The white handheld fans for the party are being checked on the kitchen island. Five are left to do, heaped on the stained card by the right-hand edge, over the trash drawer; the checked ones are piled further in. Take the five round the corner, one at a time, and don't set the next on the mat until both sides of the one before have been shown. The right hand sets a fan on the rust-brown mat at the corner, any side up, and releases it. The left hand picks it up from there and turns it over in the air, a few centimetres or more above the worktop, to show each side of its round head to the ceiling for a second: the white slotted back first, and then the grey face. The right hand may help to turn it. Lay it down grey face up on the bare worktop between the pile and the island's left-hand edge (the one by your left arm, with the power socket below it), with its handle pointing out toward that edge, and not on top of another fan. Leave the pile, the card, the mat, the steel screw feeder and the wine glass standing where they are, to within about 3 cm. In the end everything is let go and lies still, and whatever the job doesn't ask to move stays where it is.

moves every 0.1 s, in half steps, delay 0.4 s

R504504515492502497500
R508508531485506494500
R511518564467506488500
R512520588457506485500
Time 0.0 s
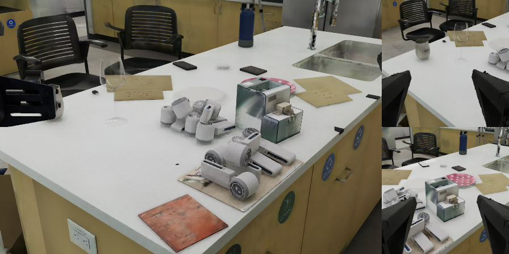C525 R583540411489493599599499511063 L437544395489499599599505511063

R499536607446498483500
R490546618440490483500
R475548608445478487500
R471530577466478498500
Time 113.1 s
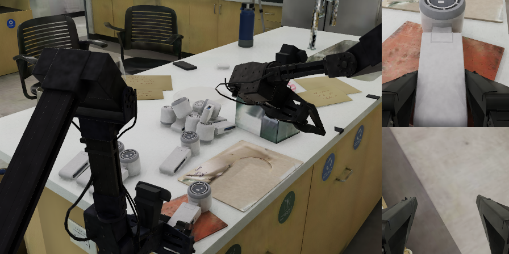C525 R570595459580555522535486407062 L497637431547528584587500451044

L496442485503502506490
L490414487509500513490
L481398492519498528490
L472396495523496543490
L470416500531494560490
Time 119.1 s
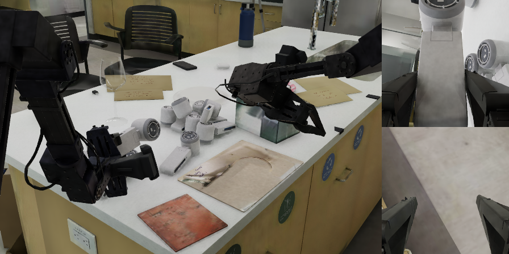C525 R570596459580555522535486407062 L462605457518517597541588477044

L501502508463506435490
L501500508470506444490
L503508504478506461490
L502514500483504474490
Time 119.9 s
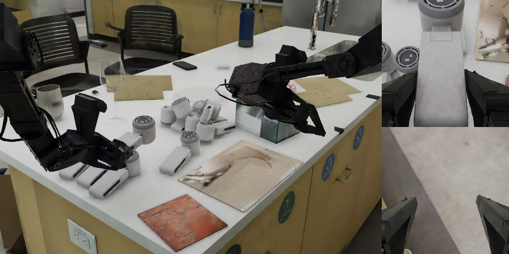C525 R570596459580555522535486407062 L463608459548534581585503448044

L496506503
L496508502
L496508502
L496508502
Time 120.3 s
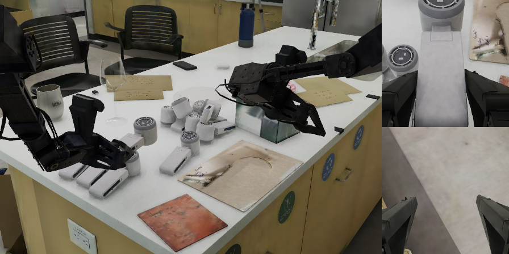C525 R570596459580555522535486407062 L463608459550534580584502446044

L496508502
L496508502
L496504503
L496502503
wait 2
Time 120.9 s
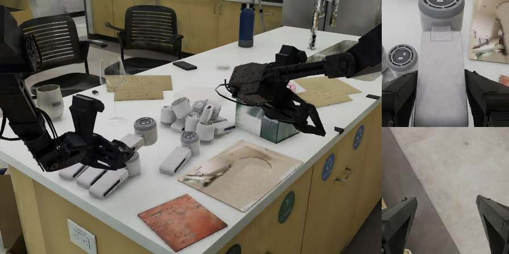C525 R570596459580555522535486407062 L463609459550534580585502447044

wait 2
L500514500496498502490
L500530496491498505490
L504562498485500508490
L512588501483502510490
L520600504483502508506
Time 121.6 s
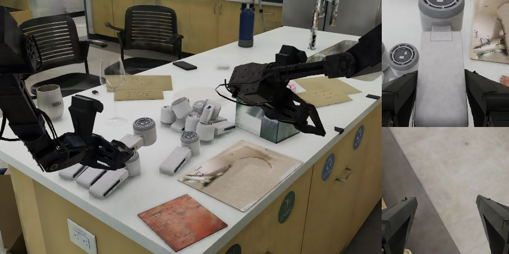C525 R570596459580555522535486407062 L462610459549535580585501447044

L523598507487502509500
L520588504493504505500
L514578502
L508554499
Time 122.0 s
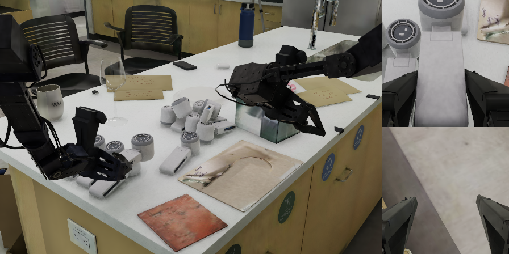C525 R570596459580555522535486407062 L462623460546545577586499449044

L506534497
L505520495
L507514493
L507510493498502504514
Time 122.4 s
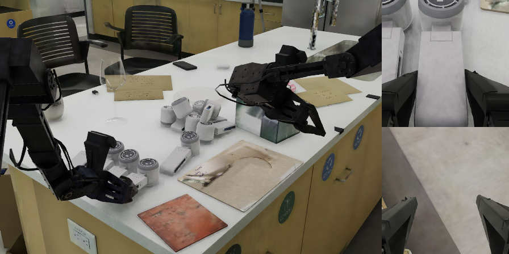C525 R570596459580555522535486407062 L463637460546548575586499448044

L507510493498502504514
L509506495500502502509
L509504495
L509506493
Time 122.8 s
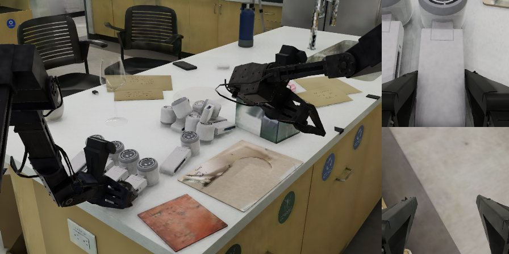C525 R570596459580555522535486408062 L463639461546547575586499449048

L509504493
L507492491
L505478489
L504450484
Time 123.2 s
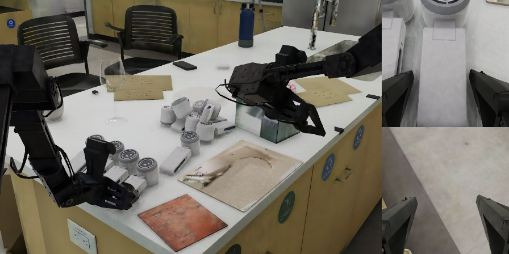C525 R570596459580555522535486408062 L463639461545547576586499449057

L500420484
L496394479504502502505
L495380473506502503505
L496378467508502503500
L498382464510502503500
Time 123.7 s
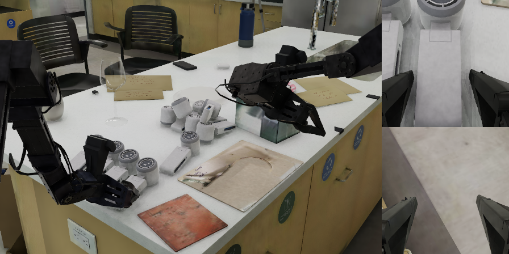C525 R570596459580555522535486408062 L463633459546548575586499448057

L501398458512502503500
L503408458512502503500
L505430462508500503500
L504448470506500503500
